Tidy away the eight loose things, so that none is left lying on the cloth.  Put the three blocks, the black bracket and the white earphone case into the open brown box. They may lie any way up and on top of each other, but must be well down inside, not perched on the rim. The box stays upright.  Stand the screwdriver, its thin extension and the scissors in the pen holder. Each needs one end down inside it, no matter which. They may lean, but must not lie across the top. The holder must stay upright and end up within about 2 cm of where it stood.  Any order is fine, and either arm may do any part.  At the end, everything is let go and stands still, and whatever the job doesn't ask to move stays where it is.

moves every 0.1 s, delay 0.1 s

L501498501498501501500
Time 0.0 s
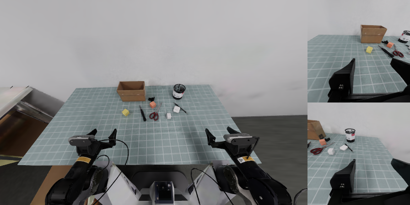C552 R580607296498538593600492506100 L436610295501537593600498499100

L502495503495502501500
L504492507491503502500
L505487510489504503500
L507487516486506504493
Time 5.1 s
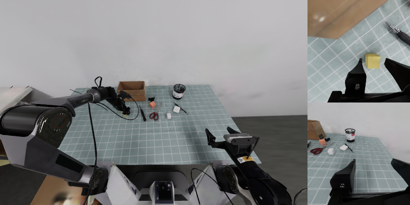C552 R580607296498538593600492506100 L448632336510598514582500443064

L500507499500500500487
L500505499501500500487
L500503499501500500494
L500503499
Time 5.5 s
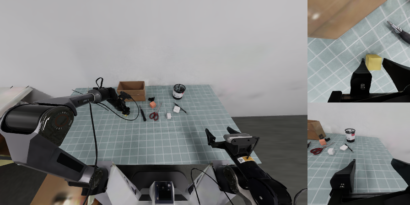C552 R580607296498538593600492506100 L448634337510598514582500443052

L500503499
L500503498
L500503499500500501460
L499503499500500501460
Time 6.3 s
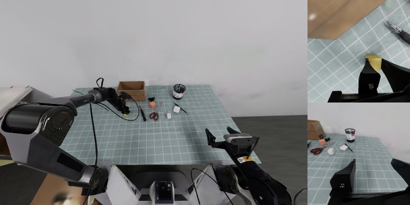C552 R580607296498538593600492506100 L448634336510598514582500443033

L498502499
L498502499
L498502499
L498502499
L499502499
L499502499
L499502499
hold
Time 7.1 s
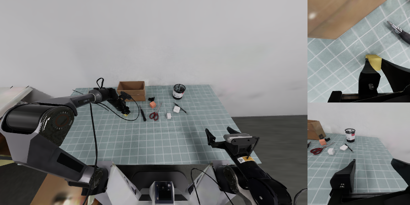C552 R580607296498538593600492506100 L448634336509598514582500443033

hold
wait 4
L499493499
L499486498
L498472497
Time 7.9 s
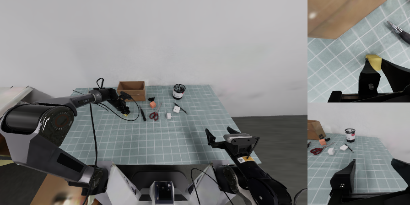C552 R580607296498538593600492506100 L448634337509598515582501443033

L498460497
L501446506502499498490
L504439514503497497490
L508436524505494495490
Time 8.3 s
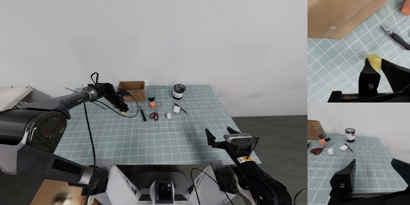C552 R580607296498538593600492506100 L448623337509598515582501443033

L512437530506492493490
L516440535507490491490
L519444538507489490490
L522453541507488488490
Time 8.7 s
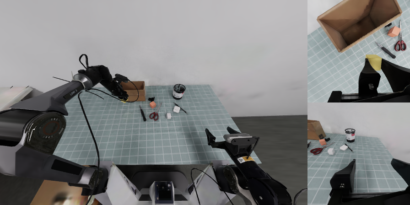C552 R580607296498538593600492506100 L451604348513596524587501451033

L525460542507488488490
L522472536505490489490
L519482527503492491490
L514488519502494492490
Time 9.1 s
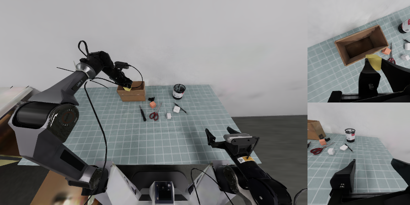C552 R580607296498538593600492506100 L457594363519592534593494463033

L512490514502495493490
L509490510501497495490
L509492509501498496490
L508493508501498496490
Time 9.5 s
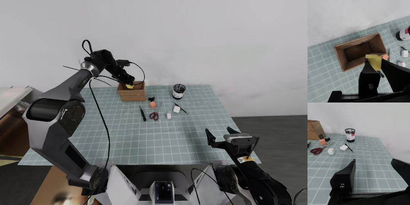C552 R580607296498538593600492506100 L459594367521591536594491468033

L508495507500498496490
L508495507500498496490
L508494508501498496490
L508494507501499496490
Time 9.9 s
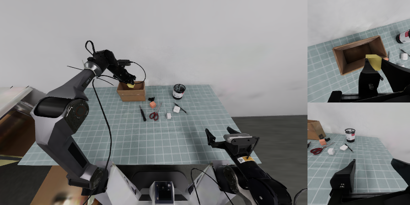C552 R580607296498538593600492506100 L460595369522591536595489471033

L507492504501499497490
L505491503
L505490502
L504490501
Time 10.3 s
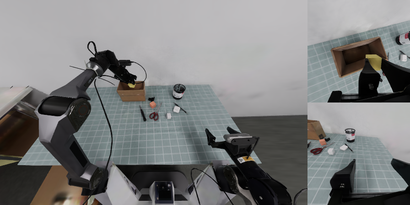C552 R580607296498538593600492506100 L461596370522591536595488472033

L504491501
L504491501
L504491501
L504491501
L503491501
L503491501
L503492500
L503493500
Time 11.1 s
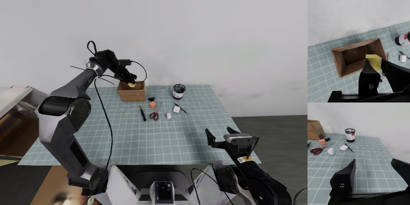C552 R580607296498538593600492506100 L462595371523590536595487472033

L503493500
L503493499
L503494499
L503494499
L503494499
L503494499
L503494499
L502494499
L501495499
L501496499
L501496499
L501496500
L500496500
L500497499
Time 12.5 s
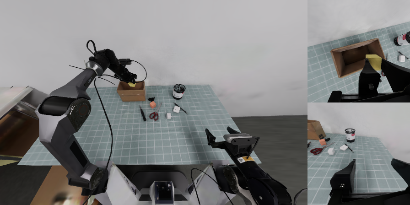C552 R580607296498538593600492506100 L462594371524590537595487472033

hold
L500498499
L503497500499498497490
L506496501499496495490
L508509506496493493490
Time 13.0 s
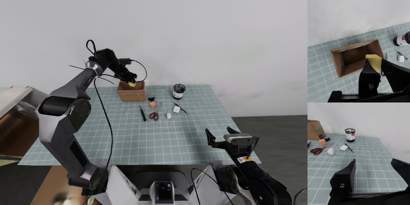C552 R580607296498538593600492506100 L463594371524590537595485473033

L509525511493492493490
L508537513491493493490
L507542513492494494490
L505539513494495495490
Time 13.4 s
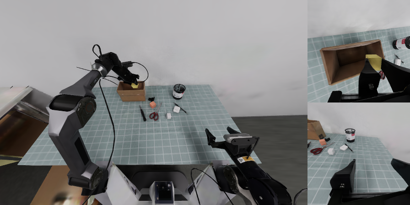C552 R580607296498538593600492506100 L466602373528591531595476481033

L503534513496495495490
L502531512497496496490
L502528511497496496490
L501526509497496496490
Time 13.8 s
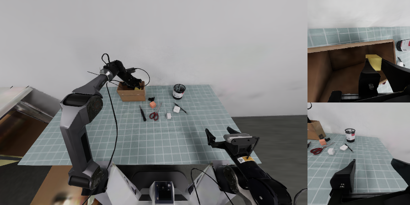C552 R580607296498538593600492506100 L468614375532591526595471487033

L500524509498496497490
L499520509498496497490
L498519508499496497490
L498516507499497497490
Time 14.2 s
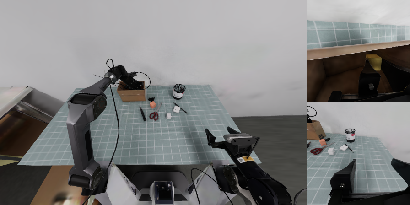C552 R580607296498538593600492506100 L470622377534591523594467491033

L498514507499497498490
L497510505
L496505505
L496501505502498500514
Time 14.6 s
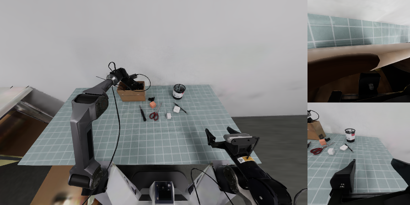C552 R580607296498538593600492506100 L470626377535591521593465493033

L496499505502499500512
L496499504501499500509
L496500503
L496500503
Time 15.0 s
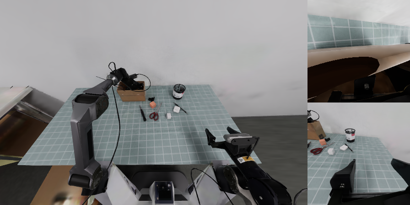C552 R580607296498538593600492506100 L470626378535591522593465493043

L496500502
L496494503501499499500
L496487504
L495475504502498499500
L495465503502498499500
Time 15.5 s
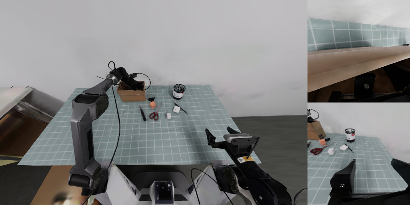C552 R580607296498538593600492506100 L471624379536590523593465493043

L496454498503497499500
L497446495505497499500
L506444488506496500500
L514445483507496501500
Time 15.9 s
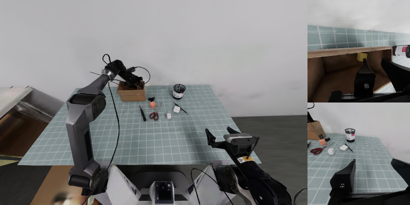C552 R580607296498538593600492506100 L471608378537588529593463495043

L524460478504496503500
L531477475501497505500
L532489476499496506500
L531497476498496507505
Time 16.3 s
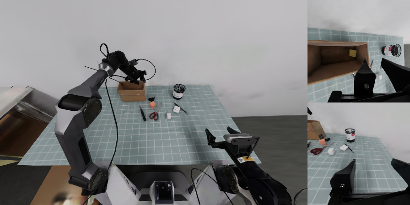C552 R580607296498538593600492506100 L480596372534588533594465496043

L530501475498496507505
L529504473498496507500
L528507472498496508500
L527509473498496508500
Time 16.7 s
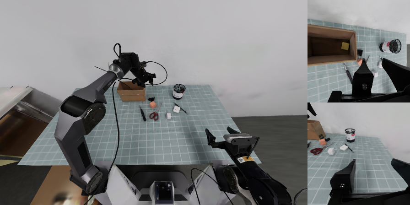C552 R580607296498538593600492506100 L492597364527591532596471501048

L526511473499496508500
L524513472499496508505
L523515472500497508505
L523516473500497507500
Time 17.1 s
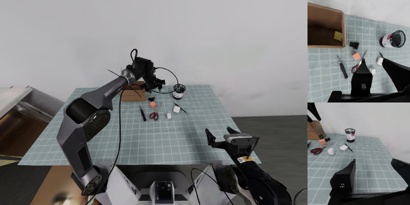C552 R580607296498538593600492506100 L503601354519594530598479505051

L522517473501497507500
L522518474502497507500
L522519474502498507500
L514514484502499505500
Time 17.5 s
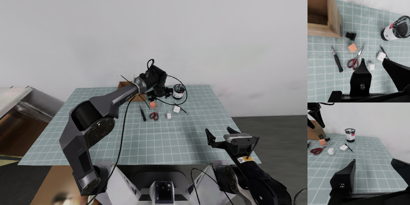C552 R580607296498538593600492506100 L512606342510595530599487507052

L513517484502499506500
L513521481502498506500
L515523478503498507500
L514522478503499506500
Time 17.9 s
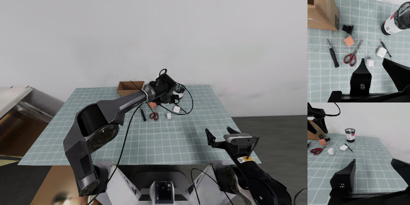C552 R580607296498538593600492506100 L518611335504595531599493509052

L512519483503500505500
L508516487502500505500
L506514490502500504500
L503511494502500503500
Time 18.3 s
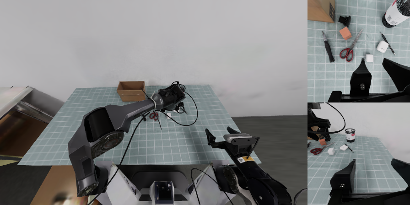C552 R580607296498538593600492506100 L522615330501595532600496509052

L501510495502500503500
L501509497502500503500
L502509496502500503500
L502509496502500503500
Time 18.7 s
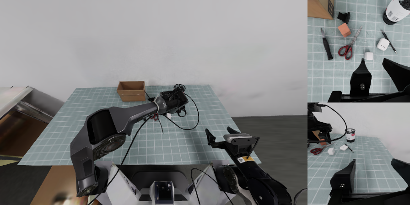C552 R580607296498538593600492506100 L523618327499594533599498510052

L501509496501500503500
L500509496501500503500
L499508498501501503500
L498506499501501503500
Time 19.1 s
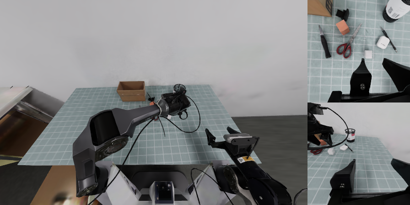C552 R580607296498538593600492506100 L525619325498594534599499510052

L497505501
L496505501
L496504502
L496504502
L496504502
L496504502
L496504502
L496504502
L496504502
L497503501
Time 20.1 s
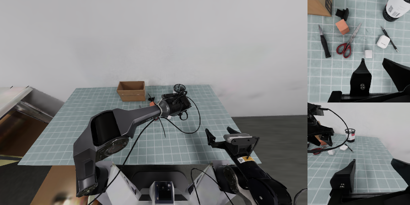C552 R580607296498538593600492506100 L525620325497594534600500510052

L498503501
hold
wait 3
L500509503
L500518506
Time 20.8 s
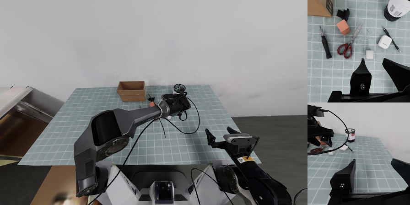C552 R580607296498538593600492506100 L524621325496594534600501509052

L501524508
L500523510
L500519510501500499500
L499512508
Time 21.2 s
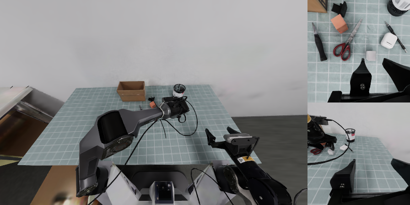C552 R580607296498538593600492506100 L524628326495594534600502508052

L499509508
L499508507
L500508507
L499508507
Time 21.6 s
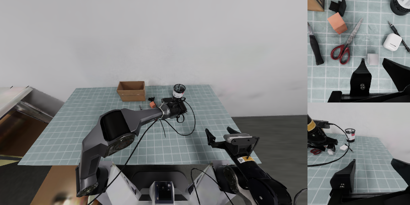C552 R580607296498538593600492506100 L524632328496594534600502508052

L499508507
L499508507
L499506506
L499503504500500499489
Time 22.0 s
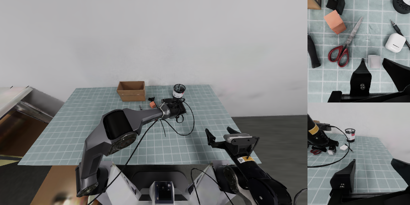C552 R580607296498538593600492506100 L524634329496594534600502508052

L499501503500500499489
L499500503500500499495
L499499503
L499498503
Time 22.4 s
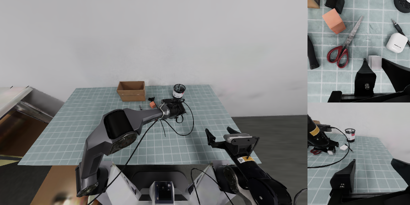C552 R580607296498538593600492506100 L524635329496594534600502508042

L499499503
L499498503500499499460
L499498503500499499460
L499498503500499499473
L499498503500499499475
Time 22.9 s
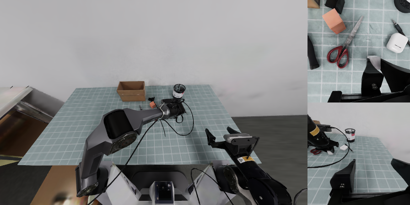C552 R580607296498538593600492506100 L524635329496594534600502508026

L499498503500499499475
L500498502500500499475
L501499501
L501498501
L501498501
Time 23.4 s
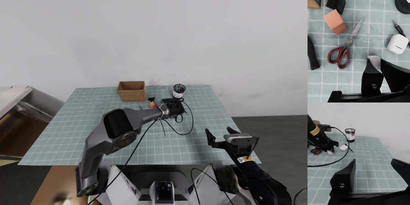C552 R580607296498538593600492506100 L523635330496594534600501509026

L502499500
L502499500
L502498500
L502498500
L501499500
L502498500
L502499500
L502499500
L502498500
L501498500
L501498500
L502499500
L502499500
L501498500
L502498500
L502499500
hold
L502498500
L502498500
L501498500
L501499500
L502499500
L502490498
L501481497
L501466495
L502453493
L492444503502501500490
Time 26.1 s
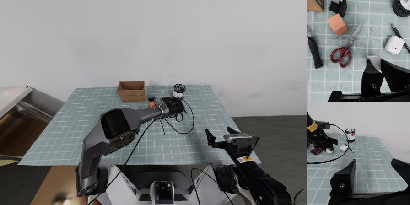C552 R580607296498538593600492506100 L523631330496594535600501509026

L482441513503503501490
L474451521503503502490
L470462525503503502490
L470469526503503502490
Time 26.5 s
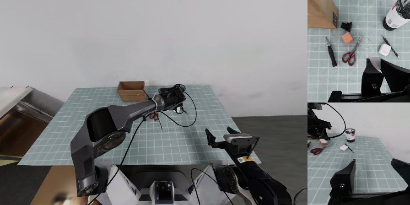C552 R580607296498538593600492506100 L518615334496593538600501506026

L479478518502503501490
L479478518503503501490
L477477520503503501490
L472475524504503502490
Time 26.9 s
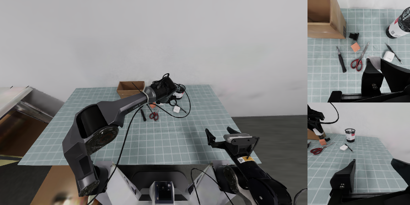C552 R580607296498538593600492506100 L510609341495592540600503504026

L477479519503502501490
L477479519503502501490
L475477521503502502490
L471475524504503502490
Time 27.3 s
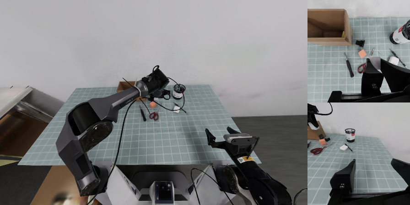C552 R580607296498538593600492506100 L501604348494590542600506502026

L477479519503502502490
L476480518503502502490
L474480520503502502490
L470478522504502502490
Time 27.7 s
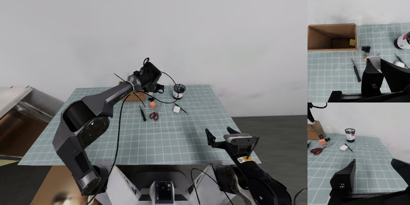C552 R580607296498538593600492506100 L492599356492589545600509500026

L476481517503502501490
L475482517503502502490
L472482520503502502490
L470482522503502503490
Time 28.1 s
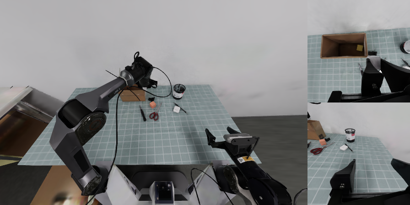C552 R580607296498538593600492506100 L483596362490588547599512500026

L478486515503501502490
L481492513
L483497512500501502490
L484497513501501502490
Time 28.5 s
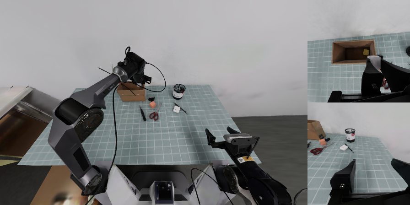C552 R580607296498538593600492506100 L474593367487586549599515499026

L485497513501501502490
L491497509
L493498508501501501490
L495499507
